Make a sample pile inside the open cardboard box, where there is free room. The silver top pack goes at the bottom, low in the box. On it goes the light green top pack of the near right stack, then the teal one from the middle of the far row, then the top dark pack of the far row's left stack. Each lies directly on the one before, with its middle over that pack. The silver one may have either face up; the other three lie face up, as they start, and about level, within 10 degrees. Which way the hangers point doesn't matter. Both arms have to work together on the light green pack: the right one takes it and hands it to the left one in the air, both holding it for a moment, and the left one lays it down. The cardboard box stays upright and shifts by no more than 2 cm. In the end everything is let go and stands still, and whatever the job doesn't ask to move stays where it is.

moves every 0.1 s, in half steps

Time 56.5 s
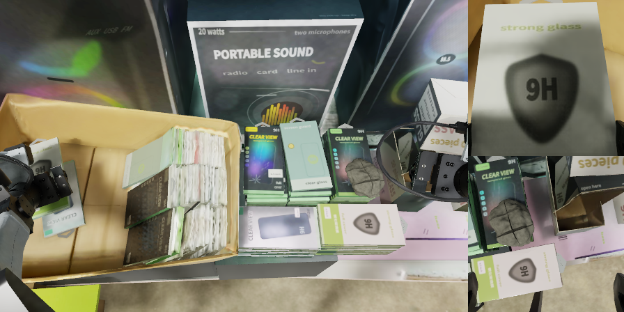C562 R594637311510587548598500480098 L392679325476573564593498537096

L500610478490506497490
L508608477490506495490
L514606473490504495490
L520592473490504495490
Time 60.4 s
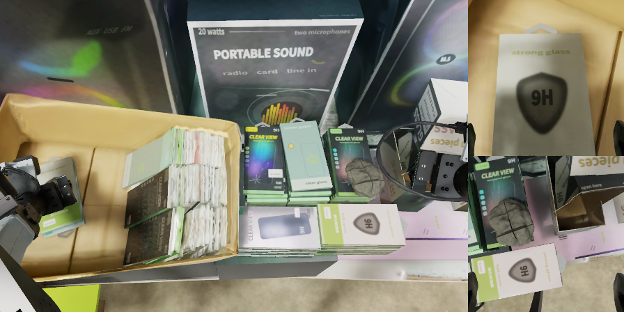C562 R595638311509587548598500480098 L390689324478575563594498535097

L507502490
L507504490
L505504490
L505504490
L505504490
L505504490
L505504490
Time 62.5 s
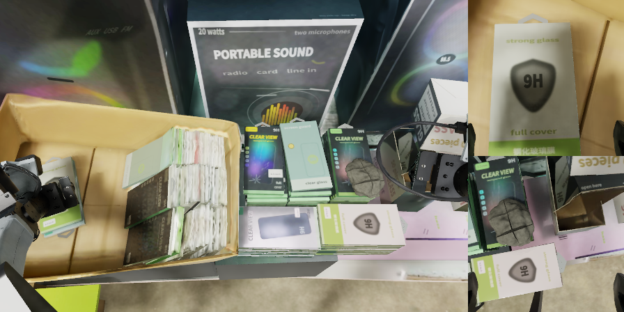C562 R595638311509587548598500480098 L395682321479578559594499535097

L512346523511498509500
L514350521512496507500
L533366519510498505500
L549378518508498503500
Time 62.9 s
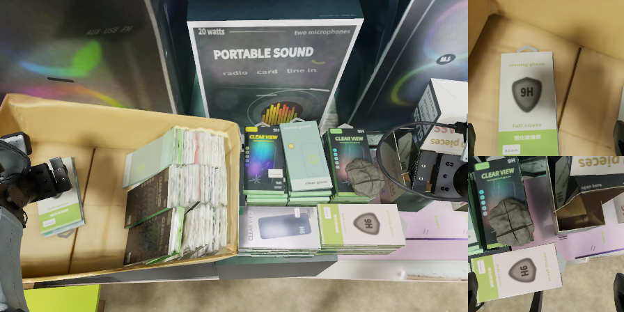C562 R595638311509587548598500480098 L401662322478577560594501534097

L563424515506498500500
L565464511504498498500
L570502501498496494500
L551518494494496494500
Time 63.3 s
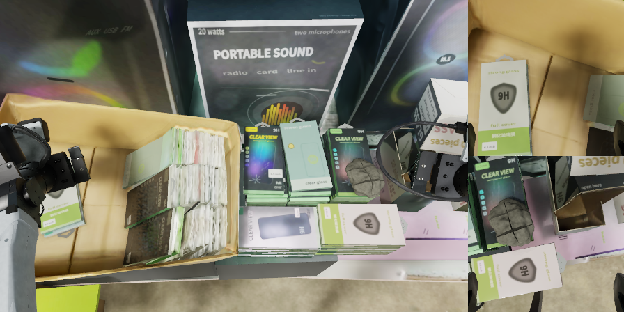C562 R595638311509587548598500480098 L413655324480575563595500530097

L555520494492496493500
L562512499496496496500
L572506499
L574504500498496496500
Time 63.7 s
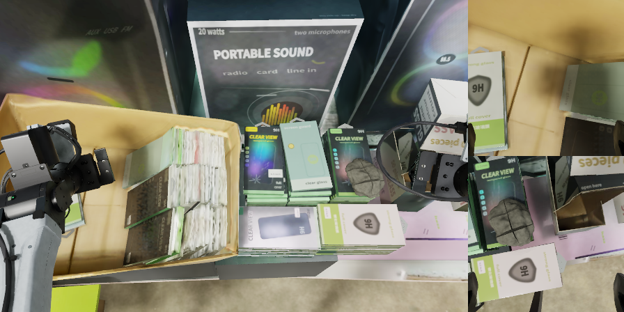C562 R595638311509587548598500480098 L425656324483576562596499527097

L572504499498496496500
L568508499498496496500
L568508501498494496500
L570506501498494496500
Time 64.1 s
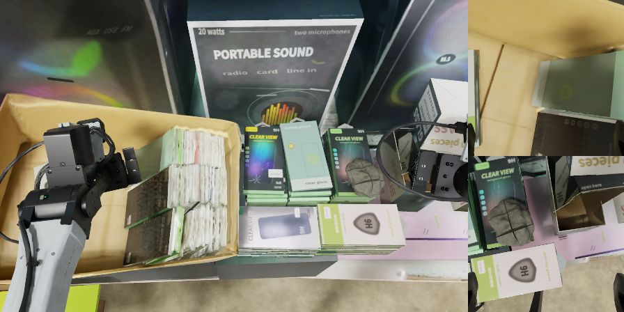C562 R595638311509587548598500480098 L439656325486576563597498524097

L568504501498494498500
L566496507500494498500
L565488513502494496500
L569478521506494496500
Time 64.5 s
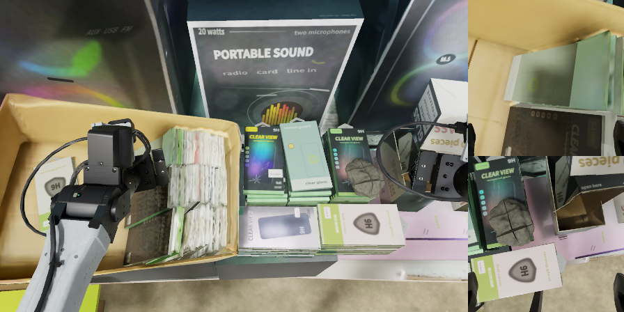C562 R595638311509587548598500480098 L452656325489576564598497521097

L542478523506492496500
L546482524504492498500
L557490520502492498500
L573492520502496498500
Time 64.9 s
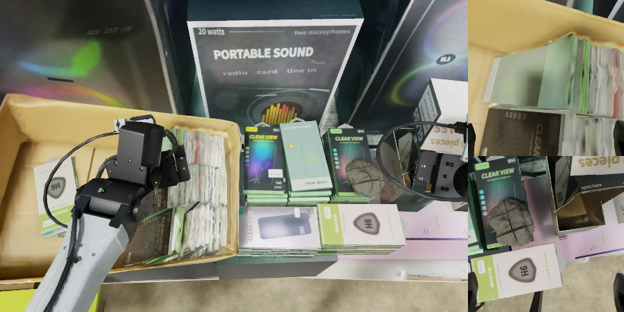C562 R595638311509587548598500480098 L463654326490575565598496519097

L575492520502496496500
L575492520502494496500
L575492520502494496500
L577494520502494498500
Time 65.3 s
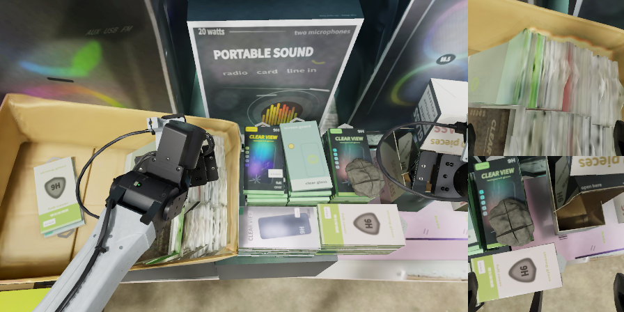C562 R595638311509587548598500480098 L476654327493575565598495516097

L579492520502494498500
L575492520502494498500
L577494520504494496500
L579494520504494496500
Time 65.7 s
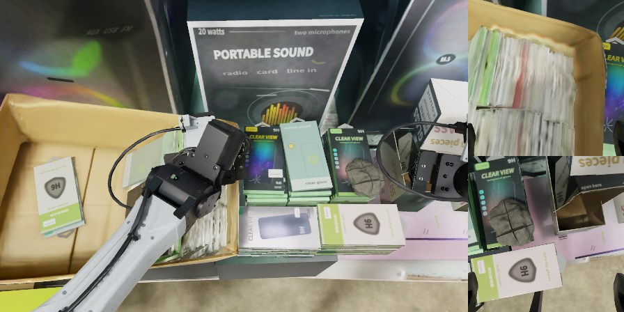C562 R595638311509587548598500480098 L490654327495575566599494514097

L579496520502496496500
L581496520
L583496520502496498500
L581498518
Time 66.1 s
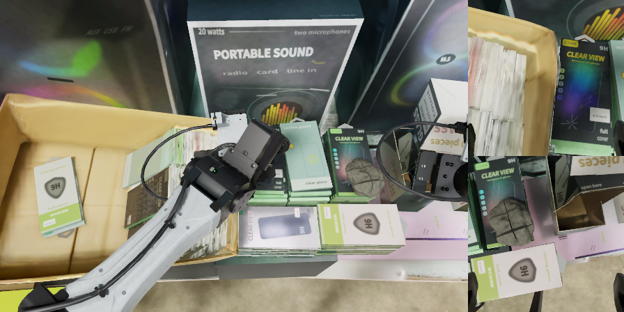C562 R594638311509587548598500480098 L504653328498575566599492512097

L581502520504496498500
L583506522504496498500
L581508522502498498500
L578520528502496498500
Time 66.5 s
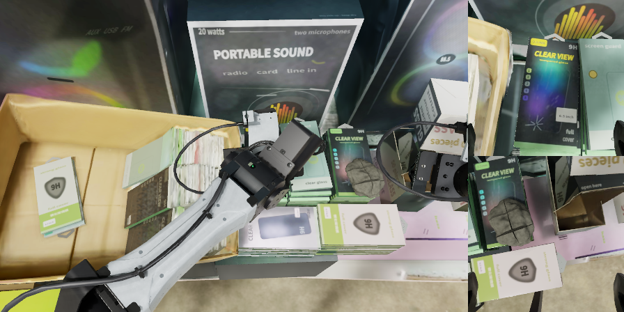C562 R594638311509587548598500480098 L517654330500575566599491510097

L576528534504496496500
L575536538504494496500
L575546540504494496500
L573550542504494496500
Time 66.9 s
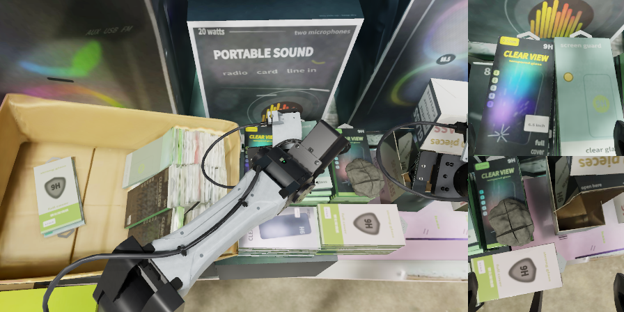C562 R594638311509587548598500480098 L529660334501575567599490509097

L567552541504494498500
L561558541504494498500
L561562543504494498500
L555562540504496500500
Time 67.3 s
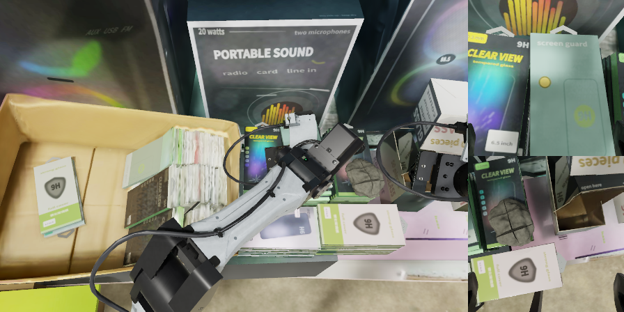C562 R594638311509587548598500480098 L538669339501574567599489510097

L543556535
L532548530
L526540530
L524538530
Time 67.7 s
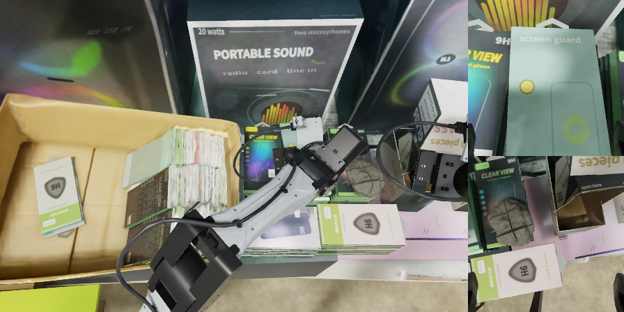C562 R594638311509587548598500480098 L542676343502574567599489510097

L520540528
L514534523
L512530523
L512526523
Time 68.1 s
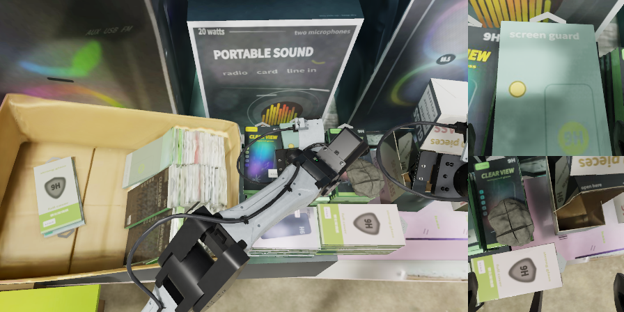C562 R594638311509587548598500480098 L544680344501574567599489510097

L512524523
L505526516500496502500
L499528510498496504500
L497528508
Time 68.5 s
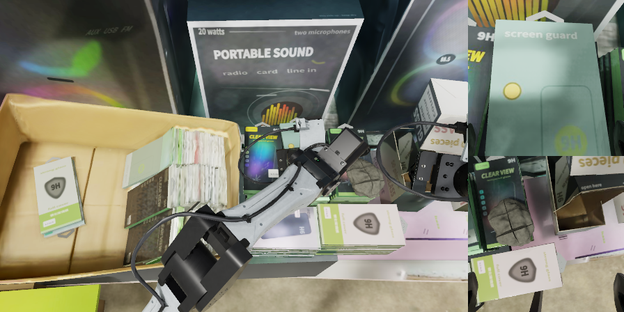C562 R594638311509587548598500480098 L545681345501574567599489510097

L498526506
L498526506
L498526506
L498526506
L498526506
L500526504
L500520506
L500506506
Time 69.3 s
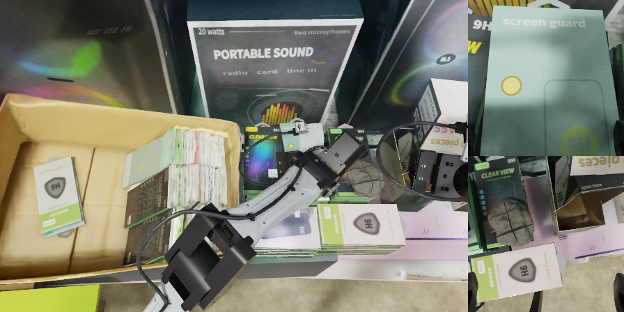C562 R594638311509587548598500480098 L544685345500575566599491510097

L502496506
L502494506
L502494506
L502494506
L502494506
L502494506
L502494506
L502494506
L502494504
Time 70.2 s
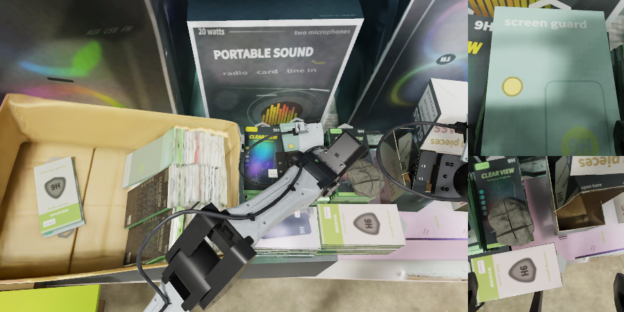C562 R594638311509587548598500480098 L544685345499575566599491511097

L502494504
L502496504
L502496504
L502496502
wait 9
L510500503498502494500
L516498505499502490500
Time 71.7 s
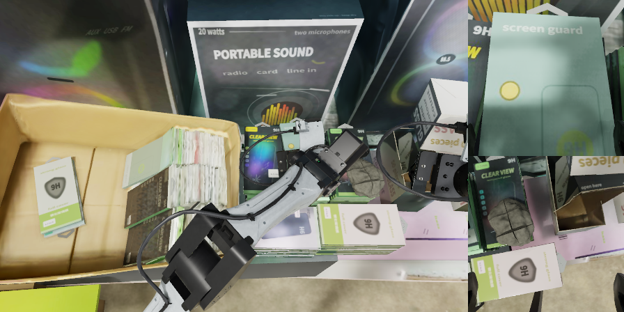C562 R594638311509587548598500480098 L545684346500574567599490511097

L516498503499502490500
L514500501497502490500
L514502499497502490500
L516502501497502488500
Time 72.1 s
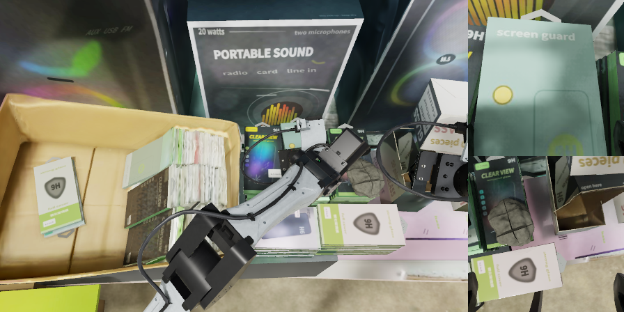C562 R594638311509587548598500480098 L547683346503573568598485511097

L516502499497502488500
L508506497496502494500
L498508494496502502500
L498508494494504502500
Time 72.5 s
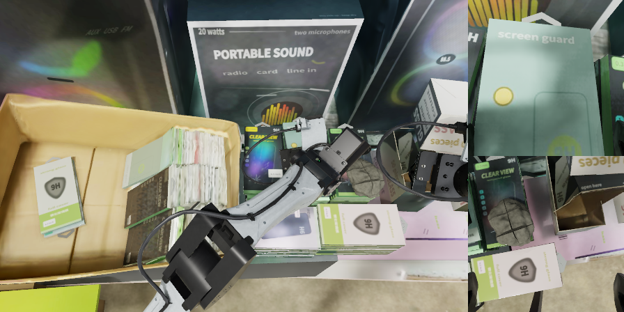C562 R594638311509587548598500480098 L548682347505573569598483512097

L498508494496504502500
L498508494496504502500
L498508494494504502500
L498508494494504502500
L498508494496504502500
L498508494496504502500
L498508494494504502500
L498508494494504502500
L498508494496504502500
L498508494496504502500
L498508494494504502500
L498508494494504502500
L498508494496504502500
L498508494496504502500
L498508494494504502500
L498508494494504502500
L498508494496504502500
L498508494496504502500
L498508494494504502500
L498508494494504502500
L498508494496504502500
L498508494496504502500
L498508494494504502500
L498508494494504502500
L500490498
L502472502496504500500
L492470501500502506500
L480480498501502514500
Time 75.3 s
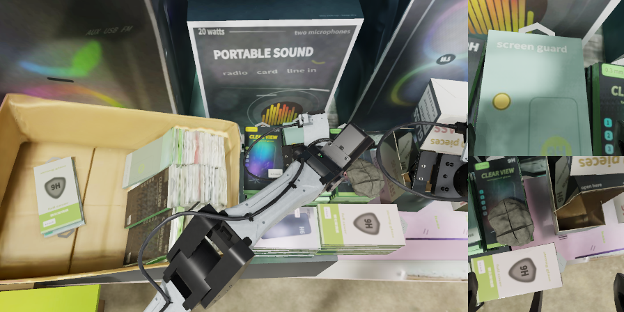C562 R594638311509587548598500480098 L548679347504573568598483512097

L477510492499502516500
L480522494499502514500
L483532493497502512500
L481542489495502512500
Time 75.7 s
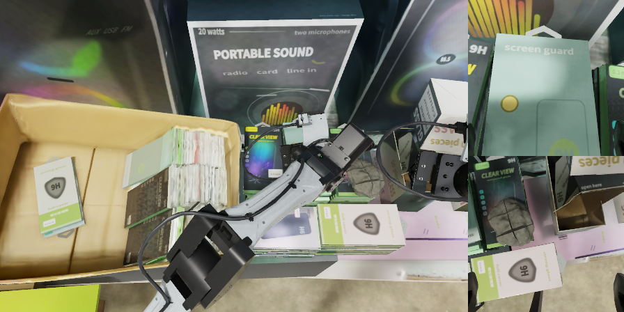C562 R594638311509587548598500480098 L547679348502572569598486512098

L481546487493504514500
L483546487493504512500
L485540489493504512500
L487530489493504510500
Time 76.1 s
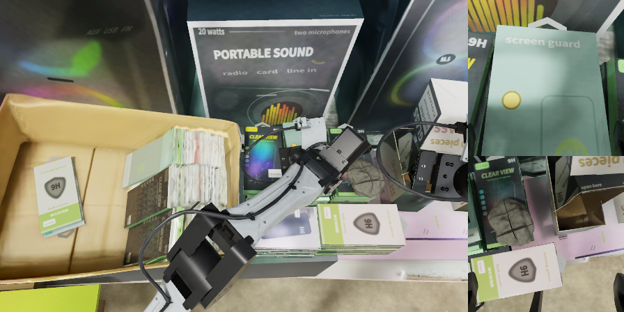C562 R594638311509587548598500480098 L546682347501572569598487512098

L493518489494504506500
L493516489494504506500
L493516489494504506500
L493516489494504506500
L493516489494504506500
L493516489494504506500
L493516491494504506500
L493514491494502504500
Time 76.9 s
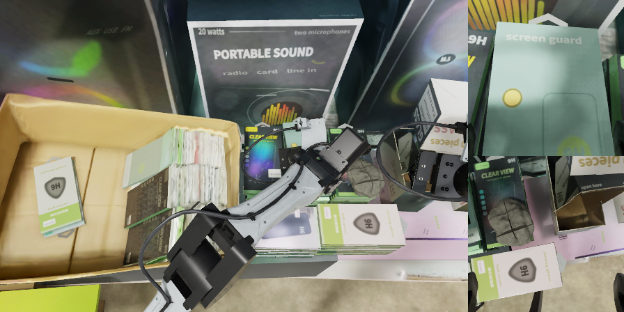C562 R595638311509587548598500480098 L546682347501573568599488511098

L494512494
L494510494
L494510496
L494510496
L494510496
L494510496
L494510496
L494508496
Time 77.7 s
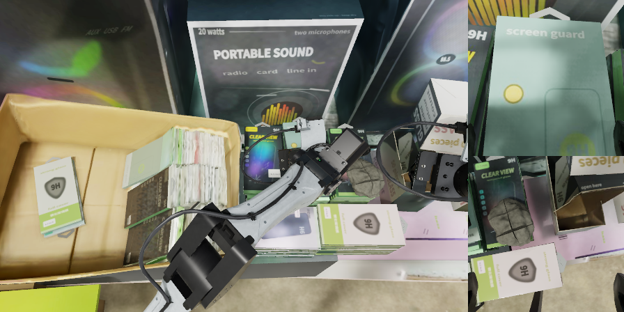C562 R595638311509587548598500480098 L546684346501574567599489511098

L496504498
hold
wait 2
L508496501500502494500
L516496503501502490500
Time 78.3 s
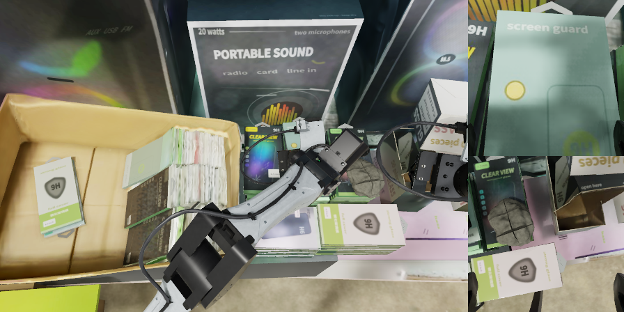C562 R595638311509587548598500480098 L546685346501575566599489511098

L518494503501502490500
L520490504503500488500
L520488504503500488500
L522486506503500486500
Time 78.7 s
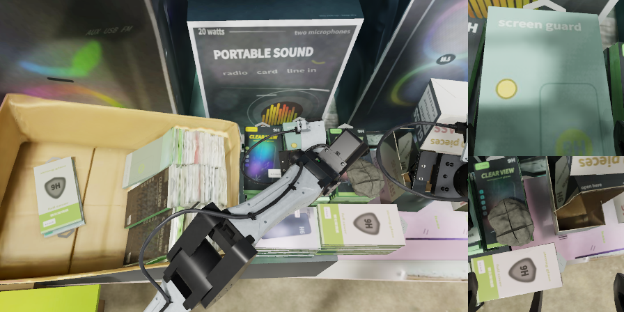C562 R595638311509587548598500480098 L547685346504575566599486510098

L522488504503500486500
L516488503503500490500
L504490502502498496500
L502492502
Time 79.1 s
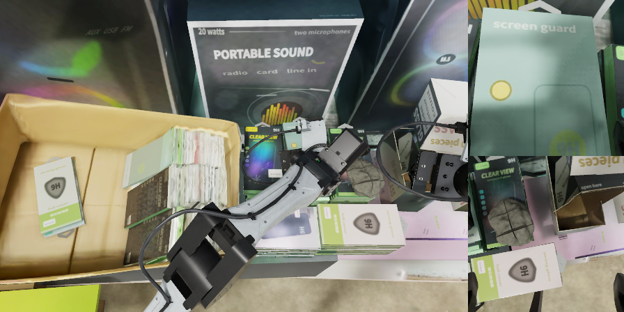C562 R595638311509587548598500480098 L548684346505575566598484510098

L504492502
L502490502
L502490502
L502492502
L502492502
L504492502
L502492502
L504492502
L502492502
L502492502
L502492502
L502492502
L504492502
L502492502
L502492502
L502492502
L502492502
L502492502
L502492502
L502492502
L502492502
L502492502
L502492502
L502492502
L502492502
L506492502504500504500
L510490503503500508500
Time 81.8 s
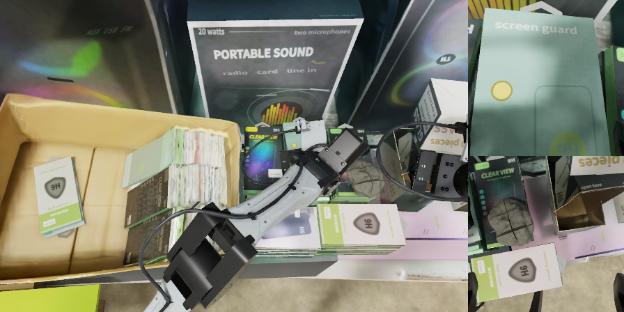C562 R595638311509587548598500480098 L548684346505575566598484511098

L512492503503500512500
L514498505505500514500
L512508501503502516500
L514514497501502516500
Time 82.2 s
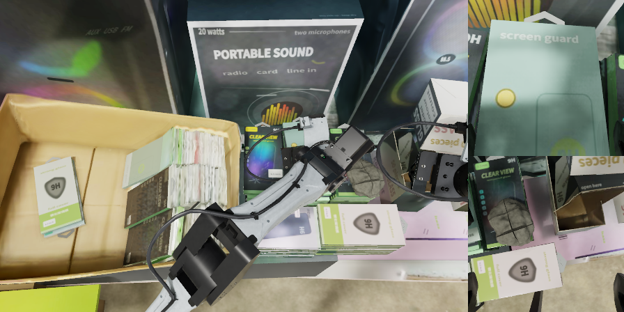C562 R595638311509587548598500480098 L547683347499574567599490512098

L514510497501504516500
L514508499503502516500
L514506499503504516500
L514508499503504516500
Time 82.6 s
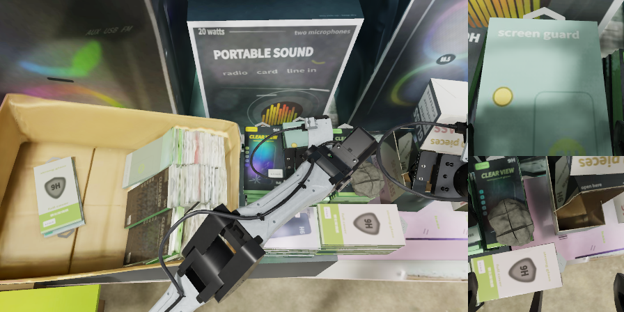C562 R595638311509587548598500480098 L548684347494574567599496513098

L510510499499504512500
L508512501500502506500
L508512499
L508510499
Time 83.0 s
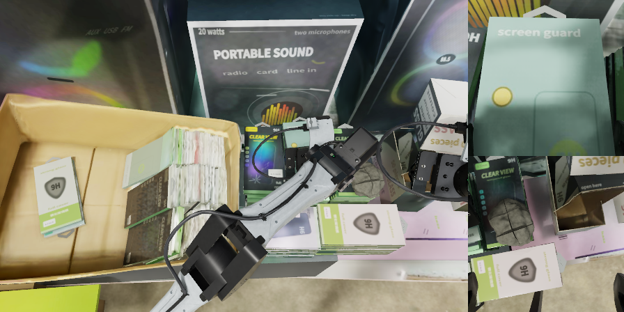C562 R595638311509587548598500480098 L548685347493574566599498513098

L506510498500504504500
L508510499500504504500
L506510498500504504500
L506510498
L506510498
L506510498
L506510498
L506510498
L506510498
L506510498
L506510498
L506508498
L506500498
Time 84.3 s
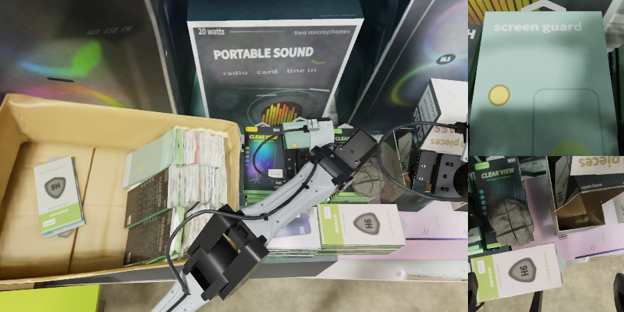C562 R595638311509587548598500480098 L548686347492574566599500512098

L506496498
L506496498
L506496498
L506496498
L506496498
L506496498
L506496498
L506496498
L504496500
L504496500
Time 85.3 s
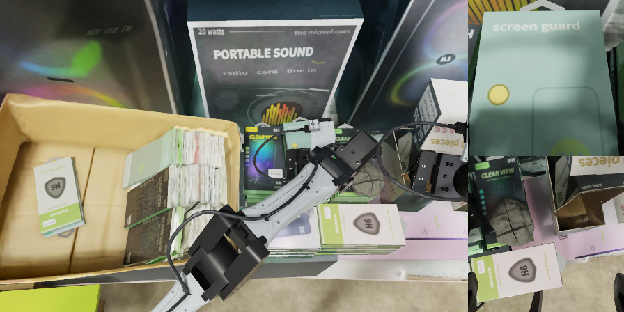C562 R595638311509587548598500480098 L548686347492574567599500512098

L502496500
L502496500
L500498500500500500486
L498502498500500500486
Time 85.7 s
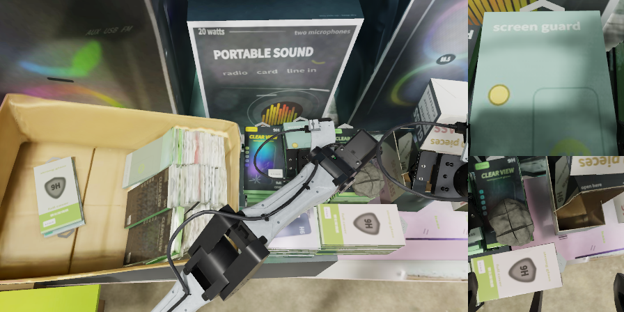C562 R595638311509587548598500480098 L549686347492574567599500512097

L498500500500500500487
L498500498498500500488
L496496498498500500488
L496490498
L492474495
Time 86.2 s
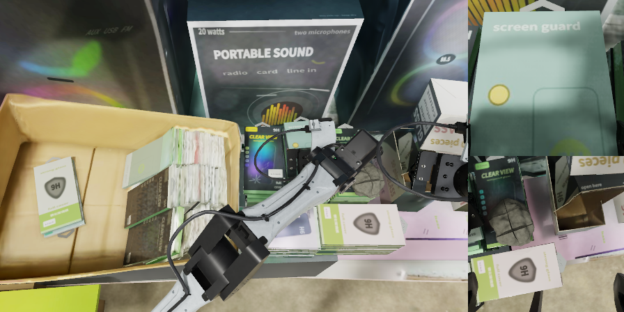C562 R595638311509587548598500480098 L549686347492574567599500512096

L490458493
L483422485
L476390476
L481392481505500492490
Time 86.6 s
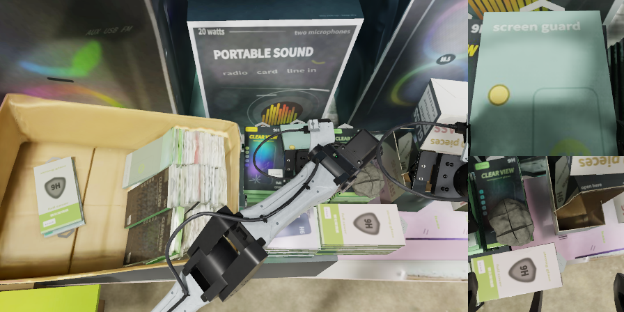C562 R595638311509587548598500480098 L546683344489576564599505511096

L491400489507500488490
L496424496507500488490
L494444496505500492490
L494450496504500494490
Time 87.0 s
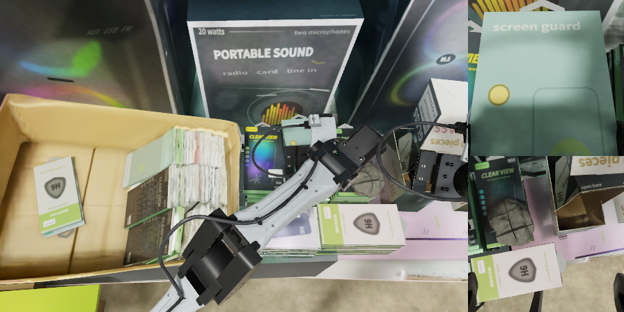C562 R595638311509587548598500480098 L546678344490575565599503511096

L494450496504498494490
L494450496504498494490
L494448498505498492490
L496448500505498492490
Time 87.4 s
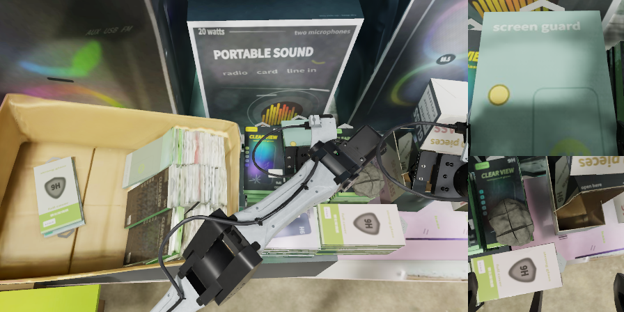C562 R595638311509587548598500480098 L546678343490576565599504511096

L494448500505498492490
L496450500505498492490
L496452500505498492490
L496452500505498492490
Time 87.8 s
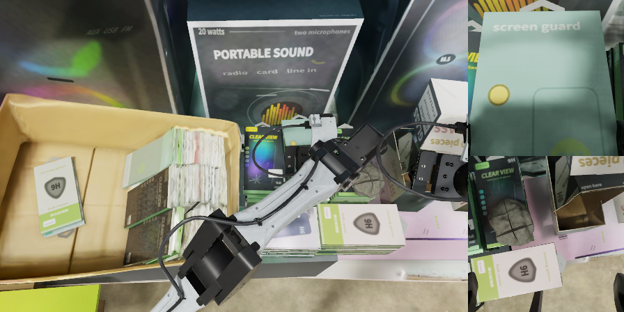C562 R595638311509587548598500480098 L546678343490576565599503511096

L496454500505498492490
L494456500505498492490
L494456500505498492490
L494456500505498492490
L494456500505498492490
L494456500505498492490
L494456500505498492490
L494462500504498494490
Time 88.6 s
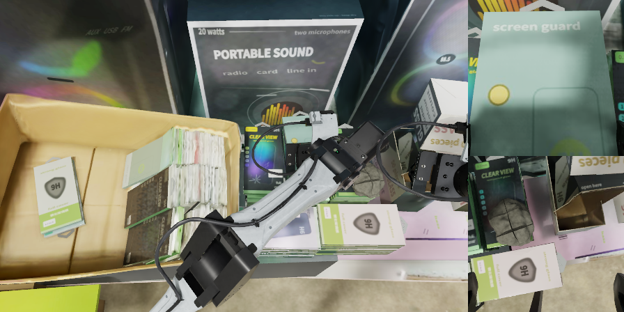C562 R595638311509587548598500480098 L546673344492574566599501511096

L494480500
L494502500
L494514500
L494516500
L494516500
L486488495498496502490
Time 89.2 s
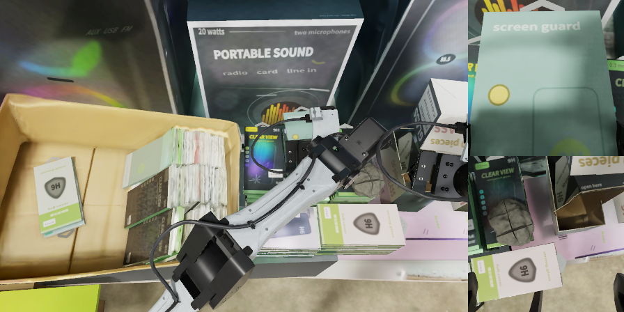C562 R595638311509587548598500480098 L546670343493574567599499511096

L477460490500494500490
L479446492502494498490
L472422494506492494490
L460414493506490496490
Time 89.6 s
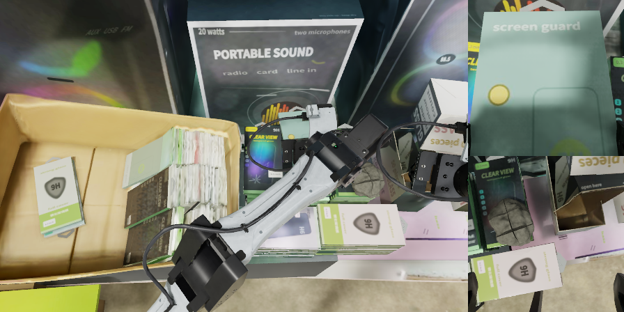C562 R595638311509587548598500480098 L542664340491575565599501513096

L450412492506490498490
L466434499506492496490
L448458500504492498490
L426482498500492502490
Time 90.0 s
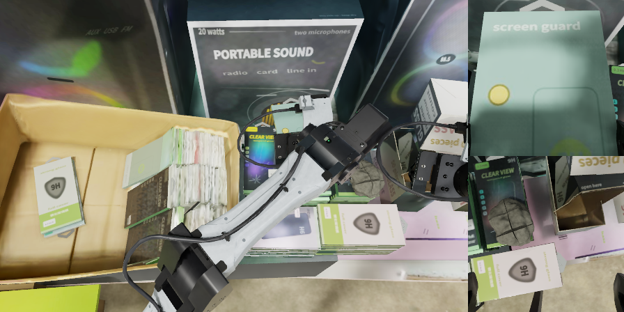C562 R595638311509587548598500480098 L536654338491574566599499515096

L414498493495492508490
L412506495496494506490
L414514495496498504490
L412520491494500506490
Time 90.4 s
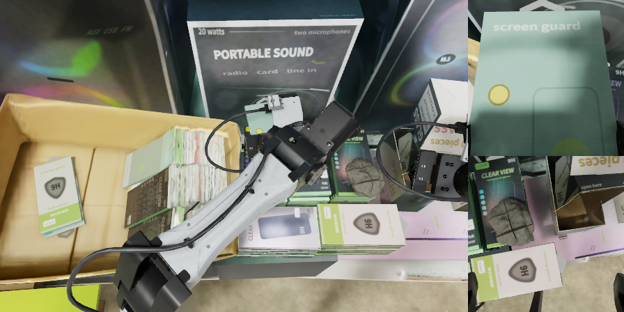C562 R595638311509587548598500480098 L522652336488574566598498520096

L408518491494500506490
L410518493494500506490
L410520493494500506490
L440522497494502506490
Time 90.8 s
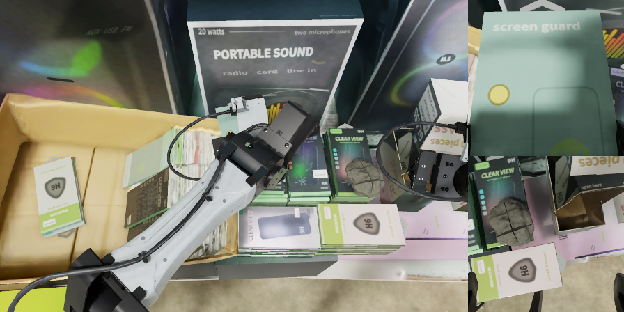C562 R595638311509587548598500480098 L507651335487574566597498522096

L440522495494502506490
L434524495494502506490
L416526494494500506490
L410520495494500506490
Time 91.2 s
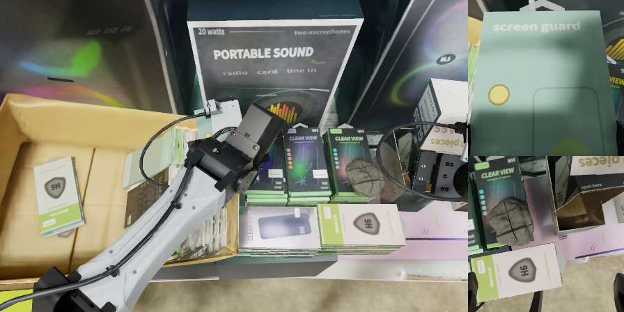C562 R595638311509587548598500480098 L495651334485574566597498524096

L412520493494502506490
L414522491494502506490
L414524491492502505490
L416526492492504505490
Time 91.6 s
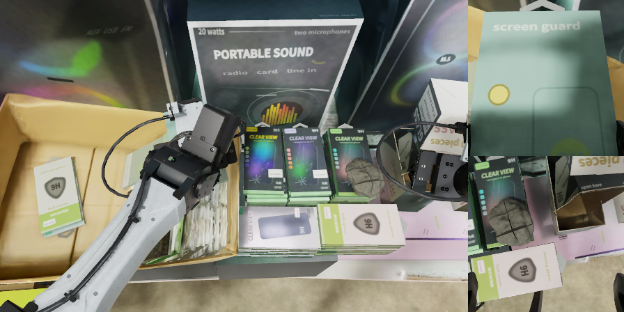C562 R595638311509587548598500480098 L480651333483574566596498528096

L416526494492504503490
R491508507498506504492 L418526492492504503490
R483516513496510506492 L418526492492504503490
R479524518495516510500 L420526492492506503490
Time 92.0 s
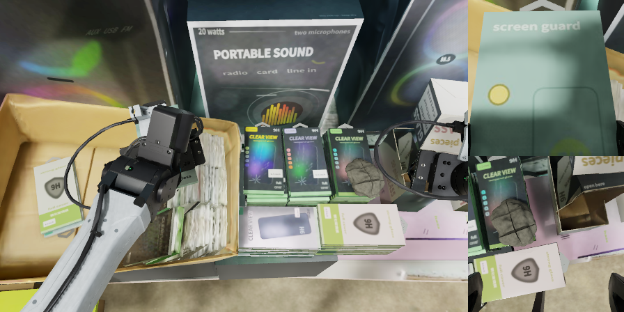C562 R593638312509588547598502479091 L465651331481573565595497530096

R468530524493520514484 L420526494492506503490
R462534525493526517484 L422526494492506503490
R458536527493530519493 L422528494492506503490
R458534527494534522484 L422528494490506501490
